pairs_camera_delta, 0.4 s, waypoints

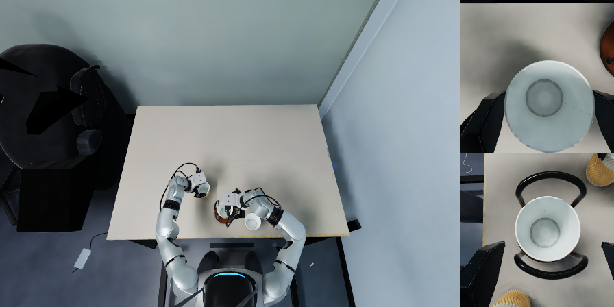R -1 229 920, -56 38 74, 1 -89 46, 80. L -130 161 1011, 54 22 81, 33 83 -45, 71. Camera 1053, -1 -46 -89

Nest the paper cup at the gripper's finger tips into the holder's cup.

R: position x=+34 y=+1 z=-24 rotation rx=-0.7 ry=-0.6 rz=+0.4 grip=+1 | L: position x=+1 y=-1 z=-13 rotation rx=+0.0 ry=+0.7 rz=+1.2 grip=-3
